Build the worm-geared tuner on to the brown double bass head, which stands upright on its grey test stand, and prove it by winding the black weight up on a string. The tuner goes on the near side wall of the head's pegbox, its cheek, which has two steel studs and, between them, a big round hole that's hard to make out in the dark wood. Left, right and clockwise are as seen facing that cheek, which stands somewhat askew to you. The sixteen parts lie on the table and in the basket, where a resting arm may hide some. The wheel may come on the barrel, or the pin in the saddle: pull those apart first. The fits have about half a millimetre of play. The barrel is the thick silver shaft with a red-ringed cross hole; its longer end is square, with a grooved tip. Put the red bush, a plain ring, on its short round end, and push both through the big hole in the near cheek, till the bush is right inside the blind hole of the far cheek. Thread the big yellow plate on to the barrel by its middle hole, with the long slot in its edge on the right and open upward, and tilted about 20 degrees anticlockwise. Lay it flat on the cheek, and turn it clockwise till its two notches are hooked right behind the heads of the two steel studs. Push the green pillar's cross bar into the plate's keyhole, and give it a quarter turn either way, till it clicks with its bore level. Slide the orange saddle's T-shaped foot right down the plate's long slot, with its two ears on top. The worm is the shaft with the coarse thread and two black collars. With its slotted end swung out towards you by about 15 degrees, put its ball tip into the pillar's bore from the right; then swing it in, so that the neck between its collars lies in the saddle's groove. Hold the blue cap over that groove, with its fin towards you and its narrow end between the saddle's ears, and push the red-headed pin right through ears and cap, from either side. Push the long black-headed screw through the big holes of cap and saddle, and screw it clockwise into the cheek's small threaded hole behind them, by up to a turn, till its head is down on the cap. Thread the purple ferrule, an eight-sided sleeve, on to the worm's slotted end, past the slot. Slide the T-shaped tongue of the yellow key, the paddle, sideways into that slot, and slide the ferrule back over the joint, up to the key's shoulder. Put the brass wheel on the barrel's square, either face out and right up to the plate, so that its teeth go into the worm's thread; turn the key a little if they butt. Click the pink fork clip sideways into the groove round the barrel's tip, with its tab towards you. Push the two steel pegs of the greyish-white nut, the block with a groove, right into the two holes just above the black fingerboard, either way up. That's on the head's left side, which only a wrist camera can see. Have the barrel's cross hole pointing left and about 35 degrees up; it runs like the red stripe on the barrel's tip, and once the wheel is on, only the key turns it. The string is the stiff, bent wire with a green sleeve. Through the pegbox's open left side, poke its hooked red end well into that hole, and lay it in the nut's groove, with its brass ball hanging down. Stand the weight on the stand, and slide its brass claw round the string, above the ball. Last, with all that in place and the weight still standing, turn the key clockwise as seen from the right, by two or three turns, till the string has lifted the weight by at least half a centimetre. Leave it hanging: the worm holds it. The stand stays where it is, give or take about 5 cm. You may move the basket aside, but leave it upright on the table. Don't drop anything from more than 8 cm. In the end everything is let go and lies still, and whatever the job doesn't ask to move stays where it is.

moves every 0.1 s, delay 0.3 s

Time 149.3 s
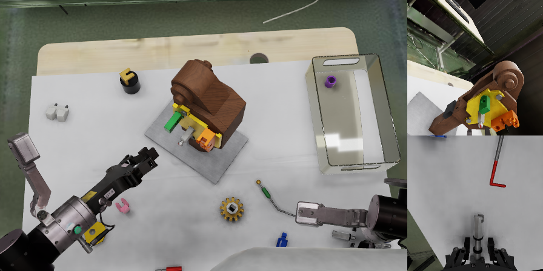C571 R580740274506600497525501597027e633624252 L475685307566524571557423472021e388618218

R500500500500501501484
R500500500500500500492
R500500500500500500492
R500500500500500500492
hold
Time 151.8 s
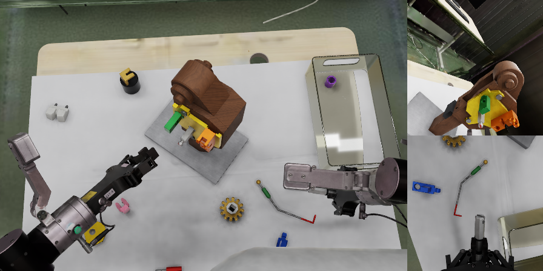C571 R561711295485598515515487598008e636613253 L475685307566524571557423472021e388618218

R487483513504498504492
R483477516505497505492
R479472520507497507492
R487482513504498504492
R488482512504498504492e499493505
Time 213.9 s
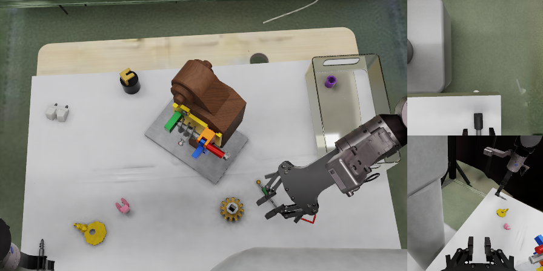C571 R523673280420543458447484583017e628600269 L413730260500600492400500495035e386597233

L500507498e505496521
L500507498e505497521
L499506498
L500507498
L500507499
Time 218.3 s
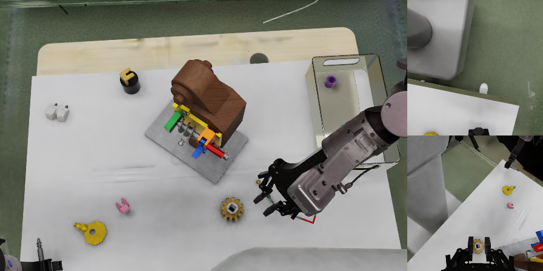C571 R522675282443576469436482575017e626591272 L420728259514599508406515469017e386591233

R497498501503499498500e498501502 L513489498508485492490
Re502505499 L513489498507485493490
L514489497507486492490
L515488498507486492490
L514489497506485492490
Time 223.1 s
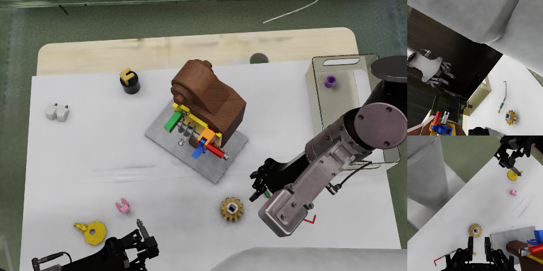C571 R521674283451583475433482572017e623588274 L478686268592523531495586449017e385603221

L505497511509515508490
L505497511509514508490
L505497511509514509490
L505497510509514509490
L505496510509513509490
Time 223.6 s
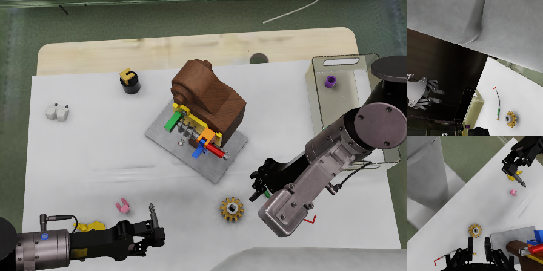C571 R521674283451583475433482572017e623588274 L481686271594534508470589466017e386607221

L505496510509512510490
L505497510510513510490
L505497510509513510490
L505497510509512511490
L505496510510511511490
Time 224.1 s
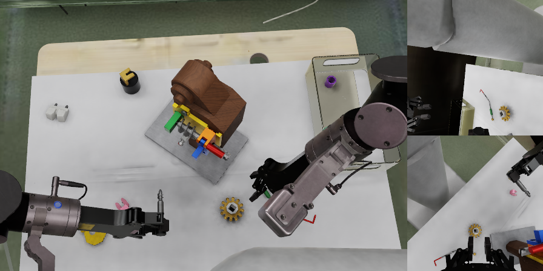C571 R521674283451583475433482572017e623588274 L482686275585553491447584489017e387614223

L505497509509511511490e504509517
L504498508509511512490
L503499509509511512490
L504498508509511512490
L504499508509511513490
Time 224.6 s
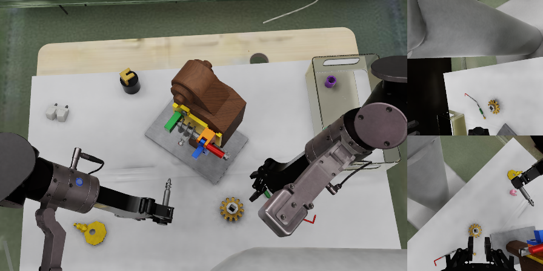C571 R521674283451583475433482572017e623588274 L482687279567573485428569513017e390622230

L504499508508511513490
L504499508508510513490e508500530
L503500509509510513490e509495531
L502500509509510514490
L503500509508510514490
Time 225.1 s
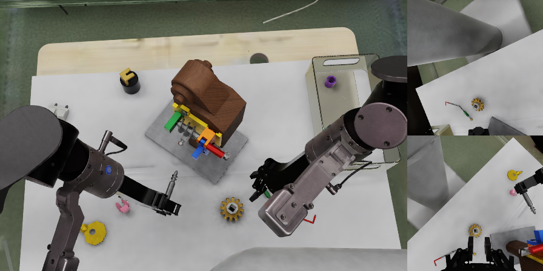C571 R521674283451583475433482572017e623588274 L482688283543589486418546535017e394625242

L504500508508510514490
L504500509508509514490e517488537
L508500507506507510490e515482534
L507499507504505507490
L505500506503503506490
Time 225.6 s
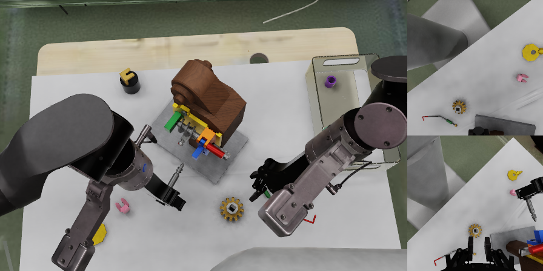C571 R521674283451583475433482572017e623588274 L482689288515599495417515554017e400623259

L506500505503503505490
L506500505503503505490
L505501505503503505490
L503500503501502503490
Le503493505
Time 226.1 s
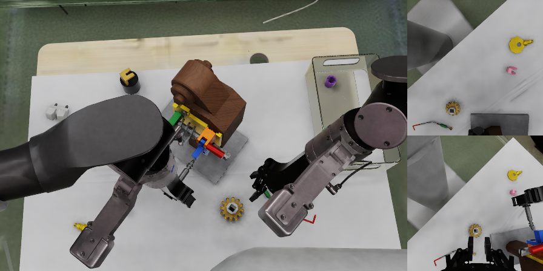C571 R521674283451583475433482572017e623588274 L485689290506600499419505559017e405617269

hold
hold
hold
hold
L502501503
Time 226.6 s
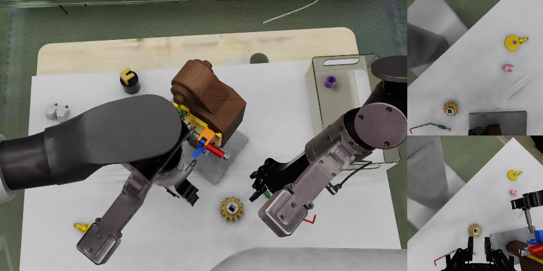C571 R521674283451583475433482572017e623588274 L486689291503600500420503560017e408614273

L504501505501500501490
L503500503e505486508
L503500503e506481510
L501499507
L501500505
L502500504500500501490e508486509
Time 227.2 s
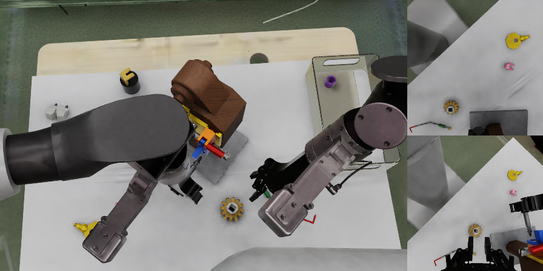C571 R521674283451583475433482572017e623588274 L487689292502600500420502560017e410611276

L504500505e511481512
L501499506
L499500502
Le503495503
Le503495503
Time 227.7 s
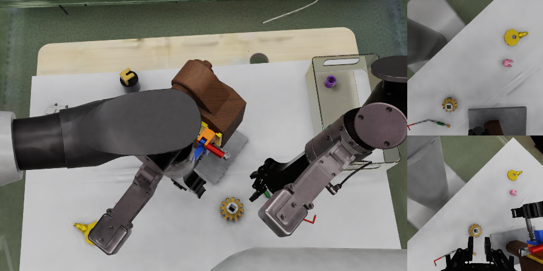C571 R521674283451583475433482572017e623588274 L488689295501600500420501560017e412605279

hold
hold
hold
L501499501500500501490
L502499502
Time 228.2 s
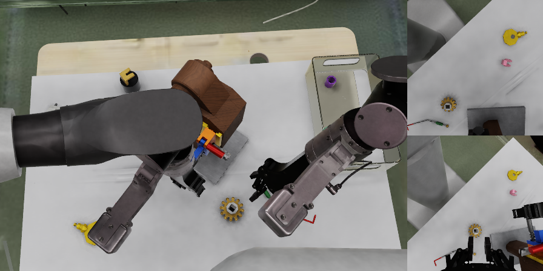C571 R521674283451583475433482572017e623588274 L488689295501600500420501560017e413602280

L502500503e508484507
L501500502e508481506
L499499504
L500500503
L501500503
L501500503e507487504
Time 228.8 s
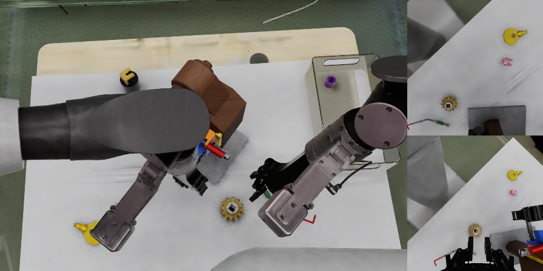C571 R521674283451583475433482572017e623588274 L489689296500600500420500561017e416597282

L500500500
L500500500500500500490
L501501498
hold
hold
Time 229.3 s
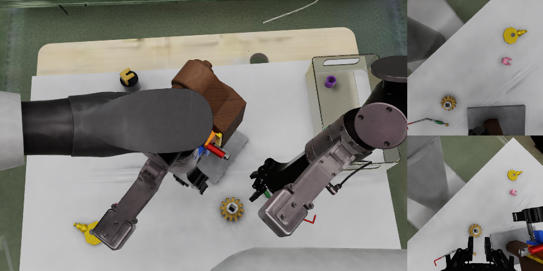C571 R521674283451583475433482572017e623588274 L490689296501600500420500560017e417595282

Le498506499
L499500497
L498500495e501493500
L497500496e502489501
L496500499
L498500501
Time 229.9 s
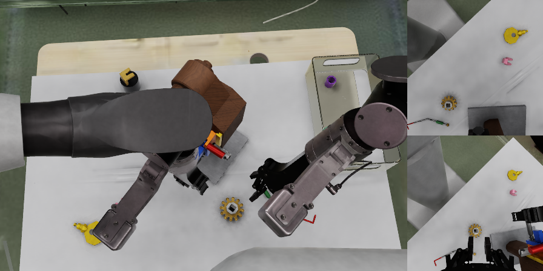C571 R521674283451583475433482572017e623588274 L489689295501600499420501560017e416595282

hold
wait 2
L500500501500499501490
L500499502
L501499503
L501500503
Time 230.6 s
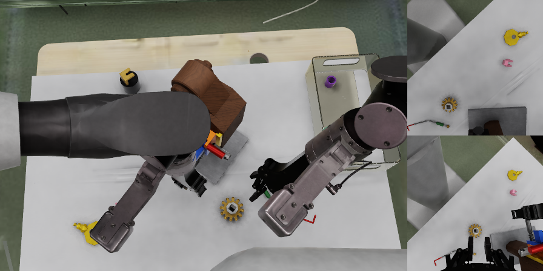C571 R521674283451583475433482572017e623588274 L489689295500600499420501560017e417593282

L501500502e505494503
L502500502e506493503
L501499504
L501500503
L502500503
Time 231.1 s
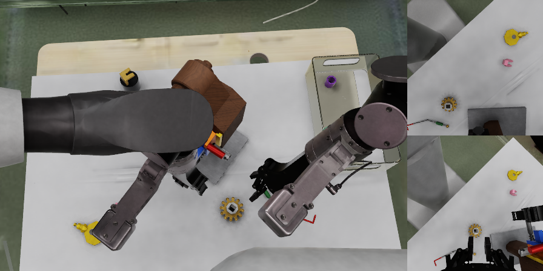C571 R521674283451583475433482572017e623588274 L489689296500600499420501560017e418592283

L504500504
L503500503
L503500502
L502500502
L502500503
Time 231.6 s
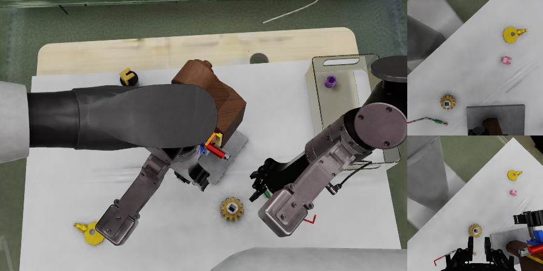C571 R521674283451583475433482572017e623588274 L490689297500600500420500560017e419591284

L500500500
hold
hold
hold
hold
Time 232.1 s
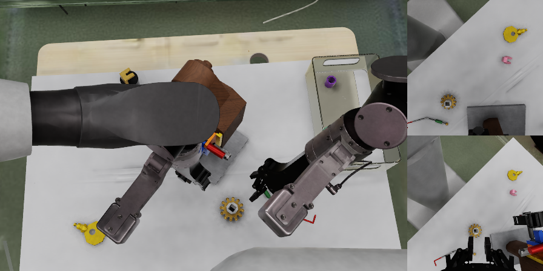C571 R521674283451583475433482572017e623588274 L490689298500600499420500560017e420591284

L500500501499500501490
L500499502
L501500503
L502500504
L500500500
hold
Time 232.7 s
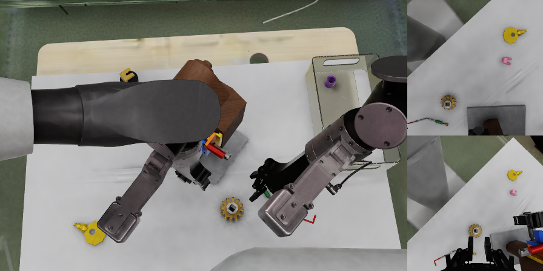C571 R521674283451583475433482572017e623588274 L490689297499600498420501560017e420591284

hold
hold
hold
hold
L499501500
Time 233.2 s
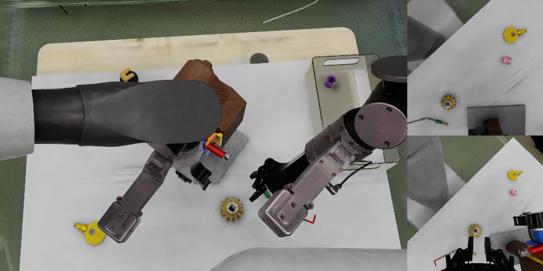C571 R521674283451583475433482572017e623588274 L490689298499600499420500560017e420591284

L500501500
L501501500
hold
L501501501
L500501501
L500501502
L500500502
L500499502
hold
L501499501
hold
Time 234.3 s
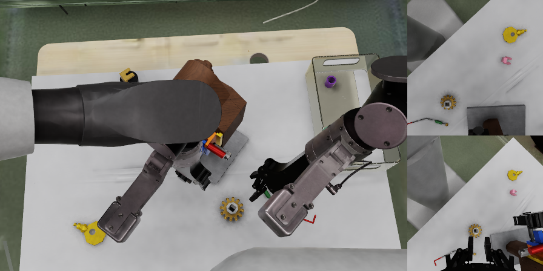C571 R521674283451583475433482572017e623588274 L490689298499600498420500560017e420591284

L502500500
L502501500
L501502500
L500502501
L500502501e503498502
L500501502e503497501
L499500503
L499499502
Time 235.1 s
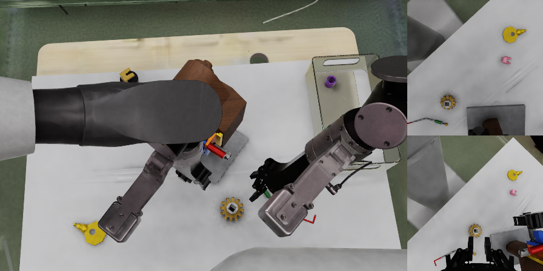C571 R521674283451583475433482572017e623588274 L490689298499600498420501560017e421590285

L499498502
L500498502
L501499500
L502500499
L503500499
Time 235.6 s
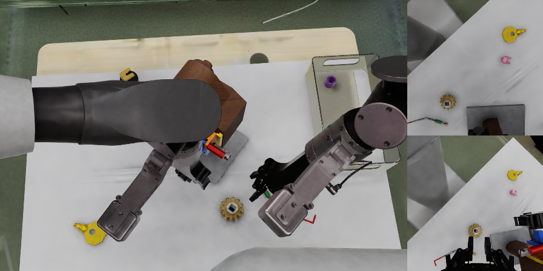C571 R521674283451583475433482572017e623588274 L490689298499600498420500560017e421590285

L502501499
L502503499
L501502499
hold
hold
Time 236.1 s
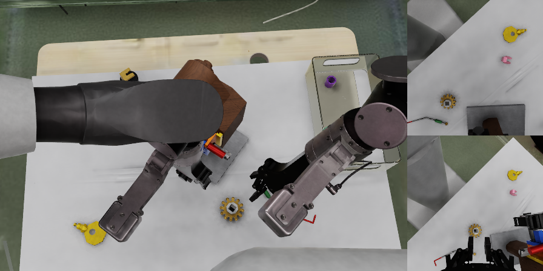C571 R521674283451583475433482572017e623588274 L491689298499600499420500560017e421590285

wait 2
L501500501498501501490
L501498502497501502490
L502498502
L502499502
L501500502
L502500502
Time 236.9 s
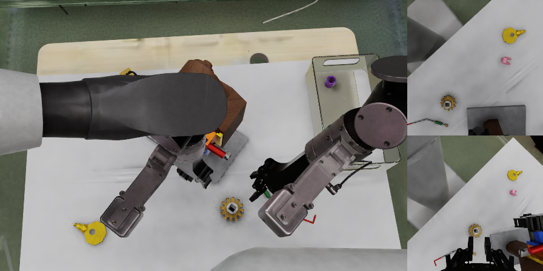C571 R521674283451583475433482572017e623588274 L491689298497600496420500560017e423589286

L503499504
L504499506
L505500506
L504500505
L504500504
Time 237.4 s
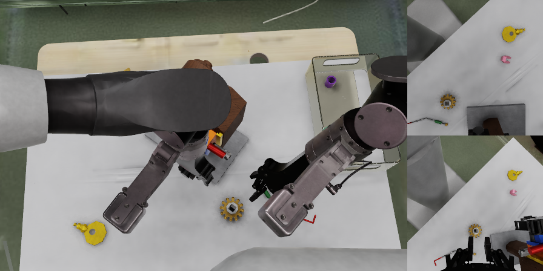C571 R521674283451583475433482572017e623588274 L492689300497600496420500560017e424589286

L503500504
L502500503
L502500502
L503500503
L500500500
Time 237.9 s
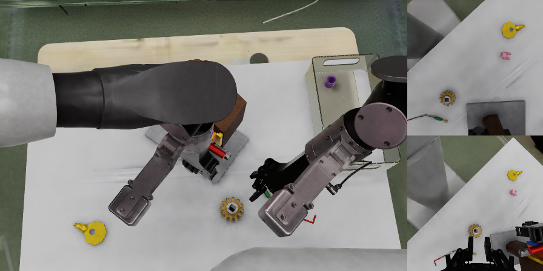C571 R521674283451583475433482572017e623588274 L493689302497600496420500560017e426589287

L500500500
hold
hold
hold
L500500499
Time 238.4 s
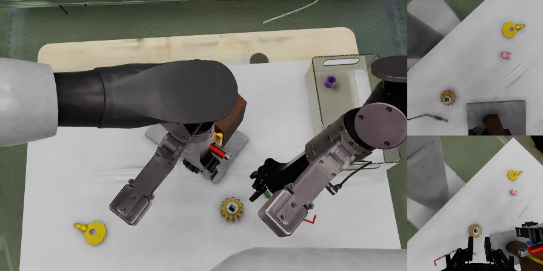C571 R521674283451583475433482572017e623588274 L494689302497600496420500560017e426590287

L500501498501498499490
L499499498
L498496499
L499497500
L499498501
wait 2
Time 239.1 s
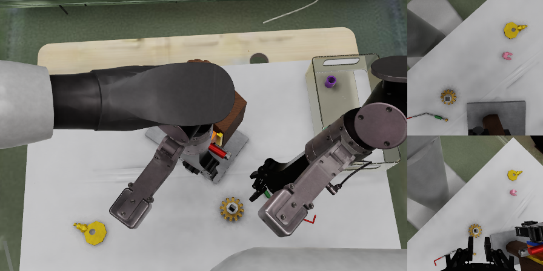C571 R521674283451583475433482572017e623588274 L493689301498600497419501559017e425589287

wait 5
L501499501
L502499501
L502499502
L502500503
L502500503
L502500503
L503500503
L503500504
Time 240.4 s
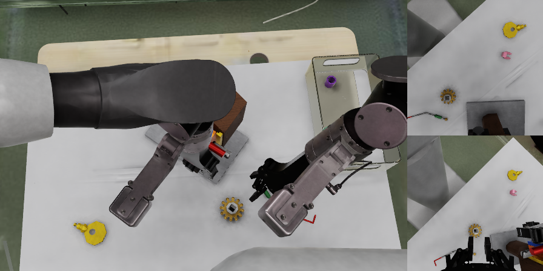C571 R521674283451583475433482572017e623588274 L494688302498600497419500559017e425589287

L503499505
L503499505
L503499505
L503499505
L504499506
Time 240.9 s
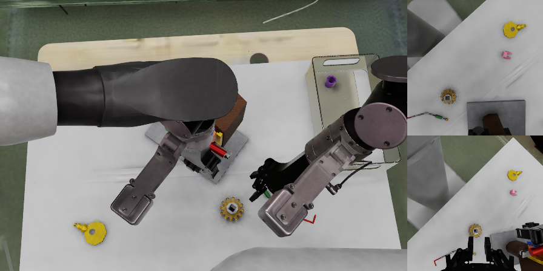C571 R521674283451583475433482572017e623588274 L494688302498600496420501559017e426589287

L504499506
L504498506
L504498506
L504498506
L503499505
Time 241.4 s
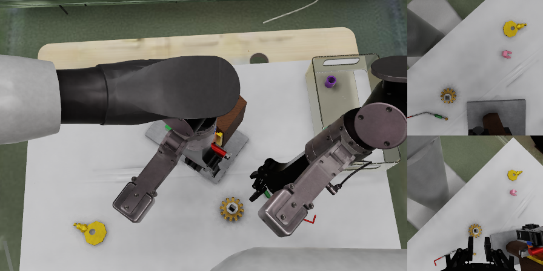C571 R521674283451583475433482572017e623588274 L495689303498600496419500559017e427589288

L503499505
L503499504
L502499504
L502499504
L502499504
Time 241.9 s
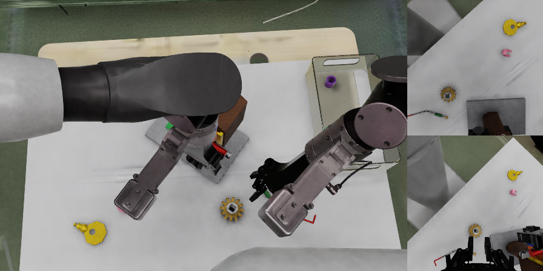C571 R521674283451583475433482572017e623588274 L495688304498600496420501559017e427589288

L502499504
L502499504
L502499504
L501499502501500500514
L500499500500500500510
L500499500500500500507
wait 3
L495495492498498498500
L490489484495496496500
L490487486492493493500
L493487490489491491500
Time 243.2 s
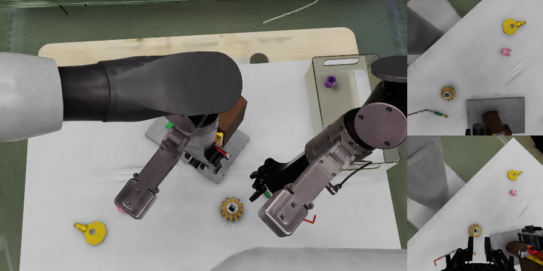C571 R521674283451583475433482572017e623588274 L495687302499600495419502559026e425589287

L495489493488489490500
L496491496489488490500
L496493496488489491500
L496493496488489491500
L497494497488488491500
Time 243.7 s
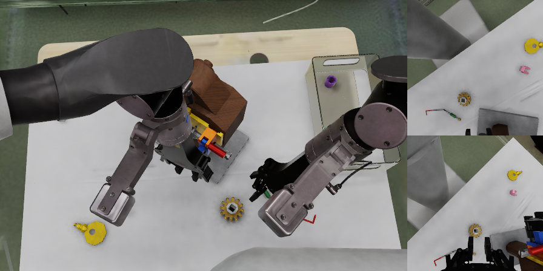C571 R521674283451583475433482572017e623588274 L492681296517596477413525542026e415589280

L497495496488488491500
L497496497488489491500
L496496497488489491500
L496496497487489492500
L497497497487488492500
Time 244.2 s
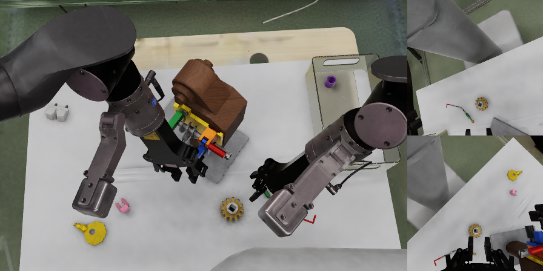C571 R521674283451583475433482572017e623588274 L491677293539584463414548517026e407592274

L497498498488488492500
L497498498487489492500
L497498498487489492500
L497499498487488492500
L497499498487488492500
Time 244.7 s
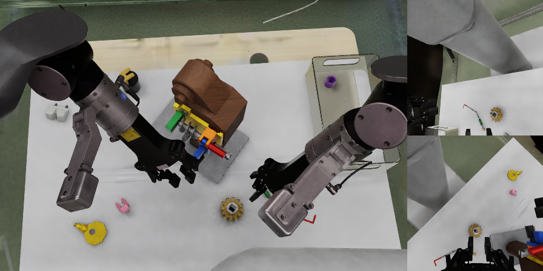C571 R521674283451583475433482572017e623588274 L490674291560566455423562488026e402596270

L497500498487489493500
L498500499486489493500
L498500499486489493500e495514492
L497501499486489494500e494515491
L498501498486489493500
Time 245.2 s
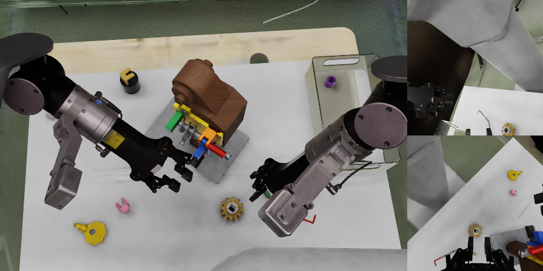C571 R521674283451583475433482572017e623588274 L490672290578544456438566458026e400600266

L498501498487489493500
L498501499486489494500
L498501499486489494500
L497502498486490495500e495513490
L497502498485490494500
